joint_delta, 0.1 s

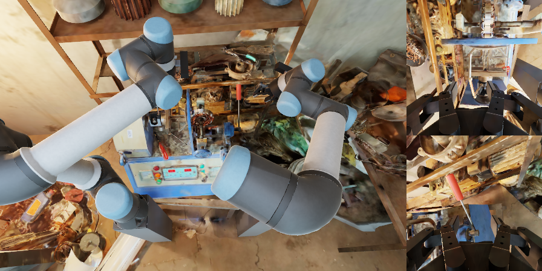R joints -214 -113 132 -115 -62 -18, 409 -283 231, 34 34 -88, -17 -89 -41, 52. L joints -231 -104 104 -92 -83 39, 381 107 343, 12 6 -99, -99 -1 -12, 48. Camera -200 -5 1027, 48 -1 -88, -6 -100 -1

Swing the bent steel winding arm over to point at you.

R493513509492525466501 L493512511479503494501
